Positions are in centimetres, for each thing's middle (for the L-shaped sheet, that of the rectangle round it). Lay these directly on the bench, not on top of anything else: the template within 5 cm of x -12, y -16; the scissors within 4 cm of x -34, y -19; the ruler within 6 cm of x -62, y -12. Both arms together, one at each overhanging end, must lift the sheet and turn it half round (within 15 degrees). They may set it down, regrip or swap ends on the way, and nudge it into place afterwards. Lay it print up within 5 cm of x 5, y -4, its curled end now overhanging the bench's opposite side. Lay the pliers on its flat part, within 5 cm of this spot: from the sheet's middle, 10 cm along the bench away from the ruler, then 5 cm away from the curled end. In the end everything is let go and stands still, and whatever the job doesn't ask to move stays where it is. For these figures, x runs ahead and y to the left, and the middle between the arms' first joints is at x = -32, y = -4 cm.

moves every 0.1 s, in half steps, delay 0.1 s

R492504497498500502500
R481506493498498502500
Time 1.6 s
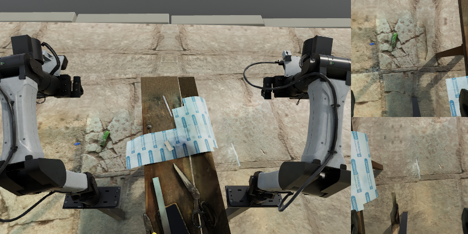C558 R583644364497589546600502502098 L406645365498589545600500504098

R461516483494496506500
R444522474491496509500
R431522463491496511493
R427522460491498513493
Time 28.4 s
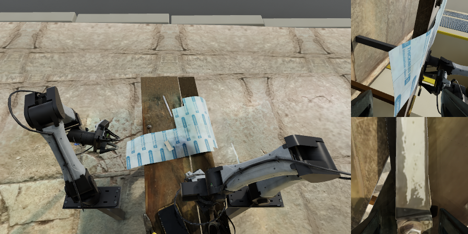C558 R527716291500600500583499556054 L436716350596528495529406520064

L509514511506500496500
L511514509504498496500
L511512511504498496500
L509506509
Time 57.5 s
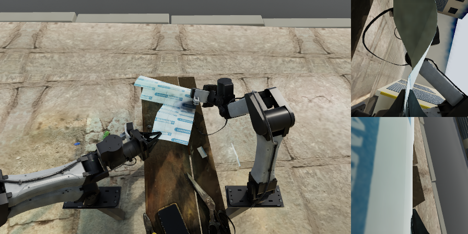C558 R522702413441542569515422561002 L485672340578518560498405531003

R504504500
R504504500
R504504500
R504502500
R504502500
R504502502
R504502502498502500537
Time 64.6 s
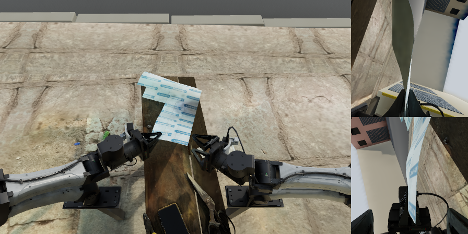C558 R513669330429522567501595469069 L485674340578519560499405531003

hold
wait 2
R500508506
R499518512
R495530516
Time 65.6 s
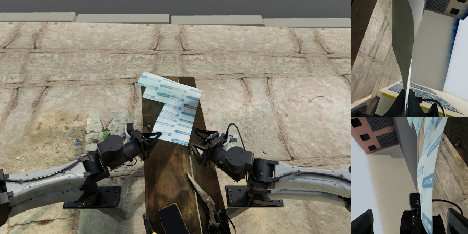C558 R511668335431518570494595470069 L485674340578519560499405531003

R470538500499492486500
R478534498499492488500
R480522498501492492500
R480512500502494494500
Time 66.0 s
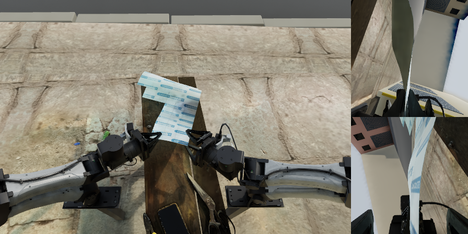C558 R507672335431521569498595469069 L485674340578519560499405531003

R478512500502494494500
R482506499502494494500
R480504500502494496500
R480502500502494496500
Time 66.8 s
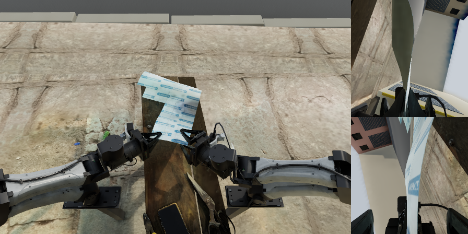C558 R503673336431523569499595468069 L485674340578519560499405531003

R494504496502494496500
R494506496502494496460
R494506496502494496460
R494504496502494496460
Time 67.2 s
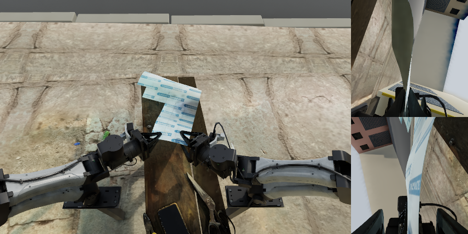C558 R503673336431523569500595468040 L485674340578519560499405531003

R496502496502496498470
R498502498500498498480
R500502498 L500504498
R500506496502496496500 L500506496
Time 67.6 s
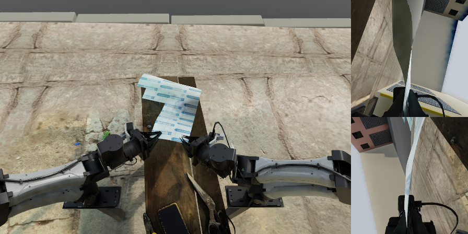C558 R502672337430522568499595468002 L484673341578518560498405532003

R500506496502496496500 L500506496
R500508496502496496500 L500506498
R500508496502496496498 L500506498
R500508496502496496498 L500506498
R500506496502496496499 L500506498
R500506496 L500506498
R500506496 L500506498
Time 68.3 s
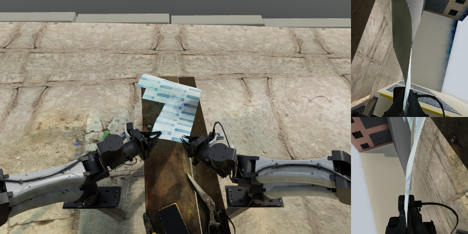C558 R502672337430522568499595468002 L484673341578518560498405532003

R500506496 L498506500
R500508496 L498506500
R500508496 L500506498
R500508496 L500506498
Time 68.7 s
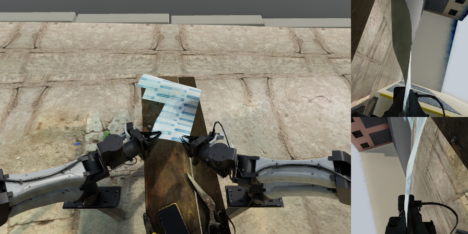C558 R502672337430522568499595469002 L484673341578518560498405531003

R500508498 L500506498
R502508500 L500506498
R502508500 L500506498
R500508498 L498506500
R500508498 L498506500500500502537
R502508500 L500506498500500502537
R502504502 L500492502500498496519
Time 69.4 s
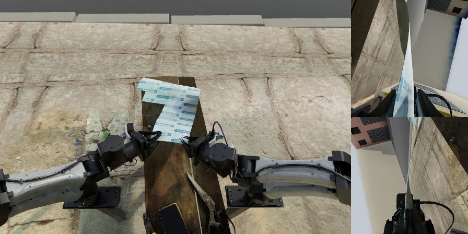C558 R502674336429523566504596471001 L484675340578521559502405531030

R503488508495510510500 L498488506497496492500
R503488508495510510500 L498488506497496492500
R503488508495510510500 L498488504497496492500
R502488506495508510500 L492490503498496494500
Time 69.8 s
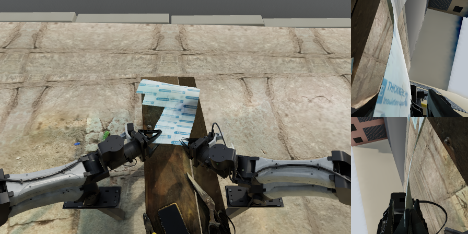C558 R502675336429525566506595471001 L485675340578521559503405530039

R502488506497506508500 L484490501498496494500
R503488508498506506500 L466490499
R502490506 L450494498
R502492506 L442496499502502500500
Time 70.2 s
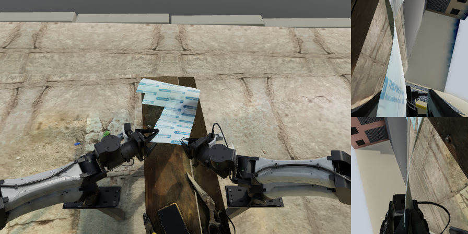C558 R502674336429524566502595468001 L481674340577520561500405531039

R500492504 L446496498504506502500
R500494504 L456498505515510511508
R500494502 L469502510524516518508
R498496500 L479514520530522530511
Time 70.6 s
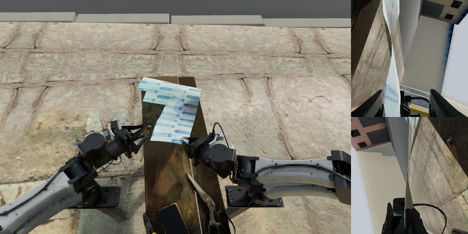C558 R502674336430523567501595468001 L470671343575517564498404527045

R498494500 L486518525537526535508
R498492500 L492518527539528537511
R498494500 L492516527541528539508
R498496500 L492510527545528539509
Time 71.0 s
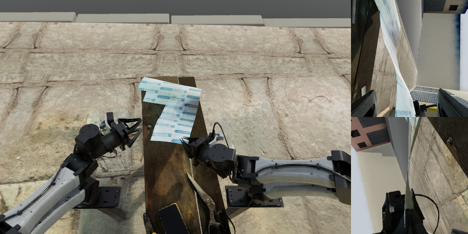C558 R502674336430523568501595468001 L465674351575520563517402510061

L490502531547528536506
L489494533551528536500
L489488537553526536500
L489482541555526536500
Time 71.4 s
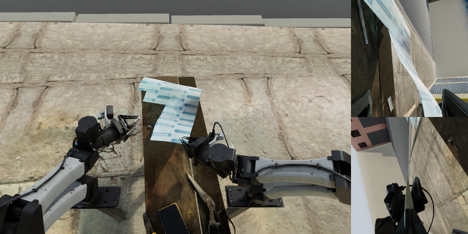C558 R502674336430523568501595468001 L462679357576523561533406494066

L487482543555526534500
L486482545555524534500
L485484543555524536500
L486484545555524536500
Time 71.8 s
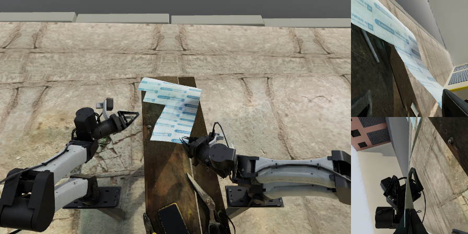C558 R502674336430523568501595469001 L458680364578523558547416471066

L484484549557524536500
L482486550557524534500
L480486550555522534500
L480486548555522534500
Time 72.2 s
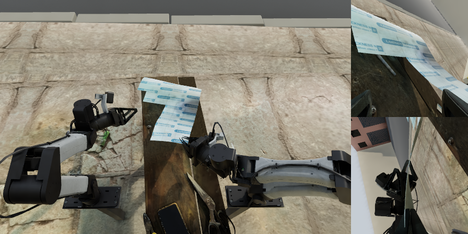C558 R502674336430523568501595469001 L454681373579524557557436448066

L480486550557522534500
L480492550555522534500
L480494550553522534500
L480492550555522534500
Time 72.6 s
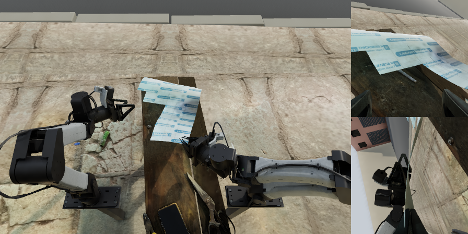C558 R502674336430523568501595469001 L451682380580524556560457432066

L478494550555522534500
L478496550553522534500
L478498550553522534500
L482498552553522532500
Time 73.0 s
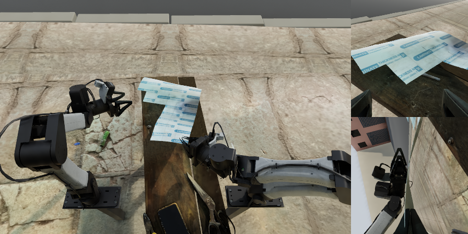C558 R502674336430523568501595469001 L447683388580525554558484420066

L484502551553522532500
L490508551553522532500
L492512551553520532500
L494514551551520530500
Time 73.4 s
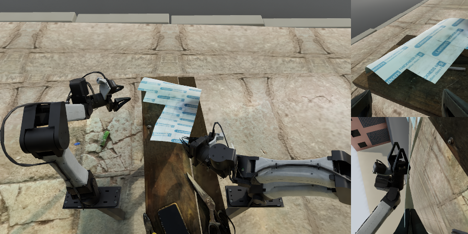C558 R502674336430523568501595469001 L445685397581525553551513415066

L494516551551520530500
L494514553553520530500
L494514553553522530500
L496514552551522530500
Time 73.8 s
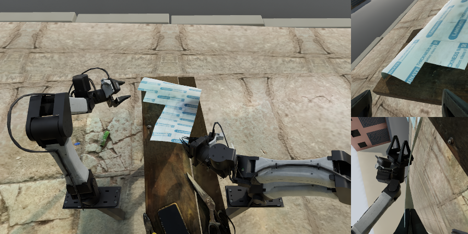C558 R502674336430523568501595469001 L444689405582526552540539417066

L496516552551522530500
L496518550551522530500
L496520550551522530500
L498520550550522528500
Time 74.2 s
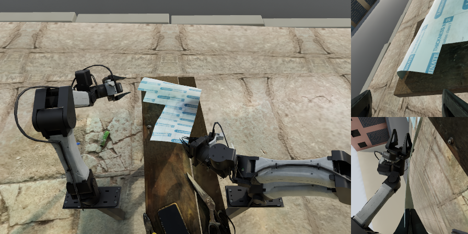C558 R502674336430523568501595469001 L442693415582527550523566428066

L500518548550522528500
L506520546546522526500
L511518539542520525500
L510514531536516519500
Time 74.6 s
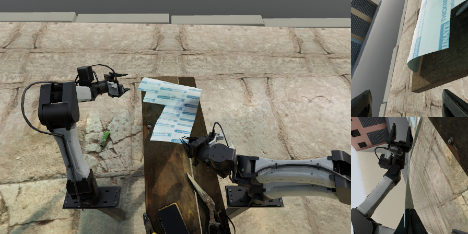C558 R502674336430523568501595469001 L441696423582527550507583444066

L518512523529514516500
L522510520523514514500
L522510520521512512500
L518508521519510511500
